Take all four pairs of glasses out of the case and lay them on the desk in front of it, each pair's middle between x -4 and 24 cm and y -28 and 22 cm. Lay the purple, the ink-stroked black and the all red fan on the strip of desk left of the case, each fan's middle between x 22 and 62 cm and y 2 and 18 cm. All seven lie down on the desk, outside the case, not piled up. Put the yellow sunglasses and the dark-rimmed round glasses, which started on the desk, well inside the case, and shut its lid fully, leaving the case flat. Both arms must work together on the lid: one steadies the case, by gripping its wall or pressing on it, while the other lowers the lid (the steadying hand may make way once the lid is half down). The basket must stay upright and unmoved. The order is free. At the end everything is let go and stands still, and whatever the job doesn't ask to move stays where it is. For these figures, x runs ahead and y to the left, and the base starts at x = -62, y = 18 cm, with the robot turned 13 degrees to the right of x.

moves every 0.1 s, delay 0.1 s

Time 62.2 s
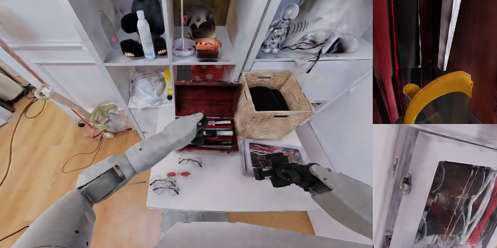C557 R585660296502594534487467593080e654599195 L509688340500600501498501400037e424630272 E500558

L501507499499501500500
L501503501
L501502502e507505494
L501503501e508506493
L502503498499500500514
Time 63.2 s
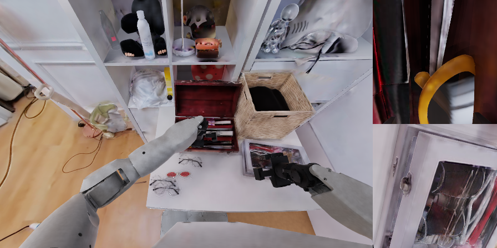C557 R585660296502594534487467593080e654599195 L509692339499600500497500400048e426632270 E500558

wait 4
L500492500501500500500
L500486500503500500500
L499473503505504499520
L498462506506508499520
L495467511503514500512
L495477516502518501500e494488512
L494487518501519501500e497488513
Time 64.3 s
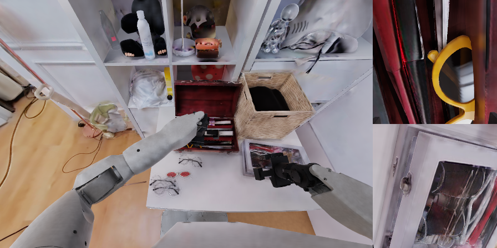C557 R585660296502594534487467593080e654599195 L509678343501600506479506402067e422629273 E500558

L496492515500519501500
L496494515499519501500
L494492519499518502500
L494491519499518501500e494477522
L495491518499518501500e493475523
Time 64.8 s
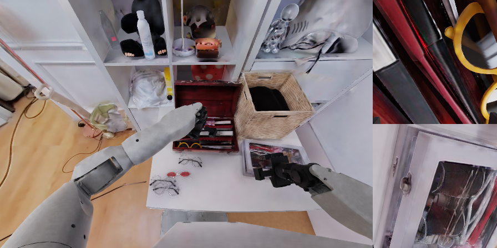C557 R585660296502594534487467593080e654599195 L508676349502600502447503415067e422623280 E500558

L493489520500519502500
L492489522501518501500
L495491518499518501500
L496494516499519501500e498479518
L496502515499517501500e499480517
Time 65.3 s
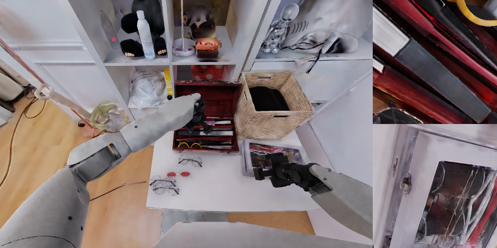C557 R585660296502594534487467593080e654599195 L505674356500600500421500438067e421615288 E500558

L496505518500515501500
L497503513500508500500
L498508504
L502510499
L502512498e501497502
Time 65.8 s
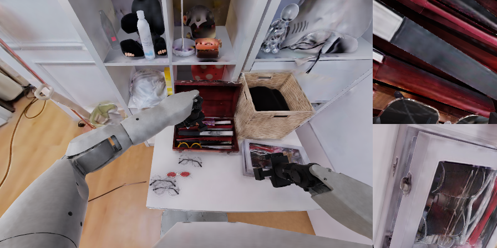C557 R585660296502594534487467593080e654599195 L504676362500600500414500449067e421611292 E500558

L501512497e500496502
L499506499
L499501504
L500503504
L500506501
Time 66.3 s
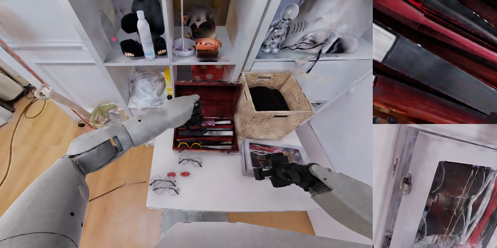C557 R585660296502594534487467593080e654599195 L504682360500600499414499450067e422611292 E500558

L501506500
L501504500
hold
hold
hold
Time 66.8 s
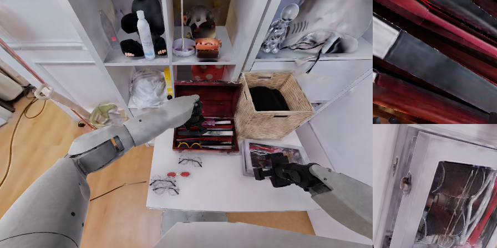C557 R585660296502594534487467593080e654599195 L504683361500600500414500449067e422611292 E500558

L500495499
L500489499
L499484507501502496506
L499482514502505491506
L494487522503506488500
L490493523502505488500
L491499515501503492500
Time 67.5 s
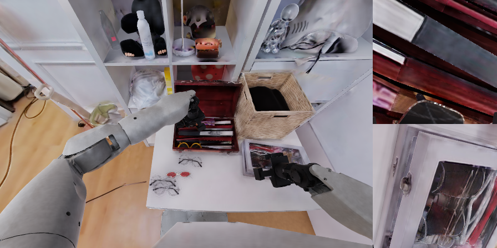C557 R585660296502594534487467593080e654599195 L505677367516599502411515457073e419610292 E500558

L494501511501503494500
L497502510501504493500
L499502509501503494500
L496501508501502495500
L498501504500501497500
